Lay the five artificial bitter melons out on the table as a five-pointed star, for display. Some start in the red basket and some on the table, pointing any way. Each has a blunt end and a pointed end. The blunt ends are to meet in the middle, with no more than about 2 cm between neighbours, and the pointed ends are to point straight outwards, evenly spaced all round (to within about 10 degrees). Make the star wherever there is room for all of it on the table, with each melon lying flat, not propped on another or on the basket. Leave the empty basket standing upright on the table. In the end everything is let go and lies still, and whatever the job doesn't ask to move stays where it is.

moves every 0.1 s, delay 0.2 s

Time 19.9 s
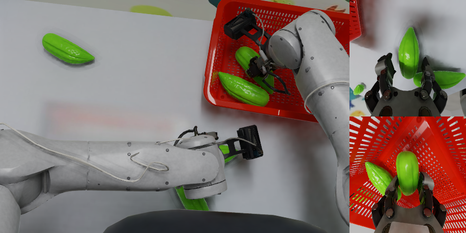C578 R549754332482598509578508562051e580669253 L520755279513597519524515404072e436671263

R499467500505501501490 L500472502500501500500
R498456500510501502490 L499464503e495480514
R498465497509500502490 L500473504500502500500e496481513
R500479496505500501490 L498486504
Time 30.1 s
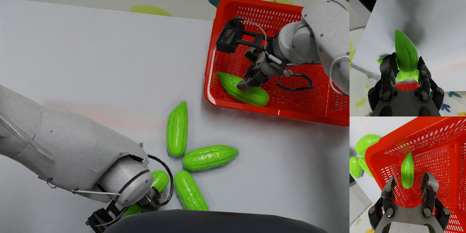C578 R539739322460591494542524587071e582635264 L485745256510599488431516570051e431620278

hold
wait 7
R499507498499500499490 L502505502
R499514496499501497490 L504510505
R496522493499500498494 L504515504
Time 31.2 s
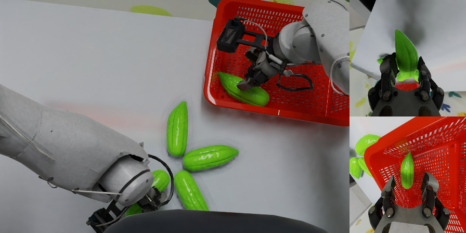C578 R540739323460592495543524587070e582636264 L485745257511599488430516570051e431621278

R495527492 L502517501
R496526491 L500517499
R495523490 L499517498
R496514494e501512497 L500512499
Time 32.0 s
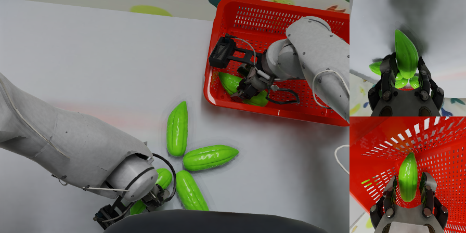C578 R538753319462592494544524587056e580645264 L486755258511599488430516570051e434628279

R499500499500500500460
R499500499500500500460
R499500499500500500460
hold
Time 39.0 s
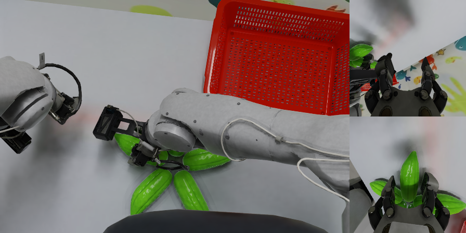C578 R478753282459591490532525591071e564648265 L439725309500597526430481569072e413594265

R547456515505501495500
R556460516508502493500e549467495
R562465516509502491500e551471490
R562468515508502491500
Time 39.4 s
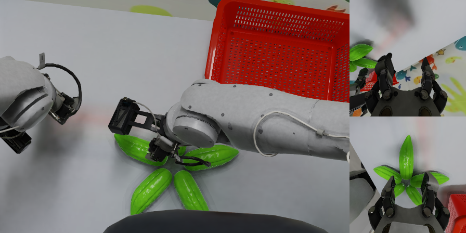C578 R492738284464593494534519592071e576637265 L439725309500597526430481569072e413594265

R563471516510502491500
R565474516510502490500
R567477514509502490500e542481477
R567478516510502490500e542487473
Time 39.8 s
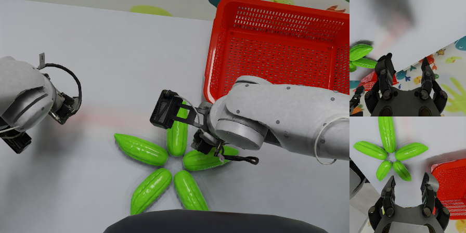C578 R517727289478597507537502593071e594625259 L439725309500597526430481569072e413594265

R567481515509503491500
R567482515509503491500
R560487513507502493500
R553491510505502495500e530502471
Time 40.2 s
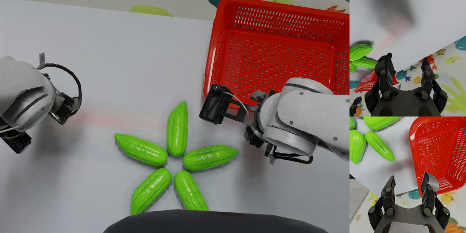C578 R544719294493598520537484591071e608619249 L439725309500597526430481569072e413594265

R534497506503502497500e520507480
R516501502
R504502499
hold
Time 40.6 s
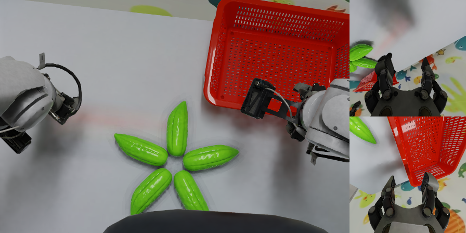C578 R562716297500597526538476589071e617618240 L439725309500597526430481569072e413594265

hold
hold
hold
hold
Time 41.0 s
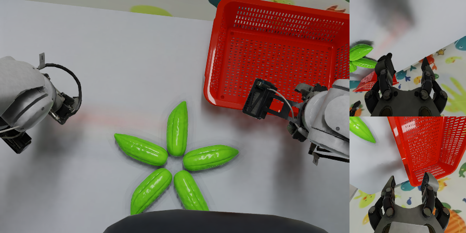C578 R563717297500597526538476589071e618618239 L439725309500597526430481569072e413594265

hold
hold
hold
hold
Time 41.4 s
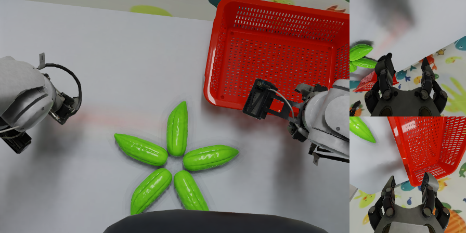C578 R563717297500597526538476589071e618618239 L439725309500597526430481569072e413594265

hold
hold
hold
hold
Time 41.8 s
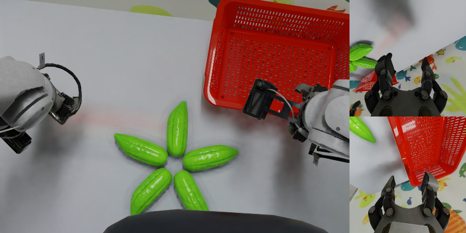C578 R563717297500597526538476589071e618618239 L439725309500597526430481569072e413594265

done
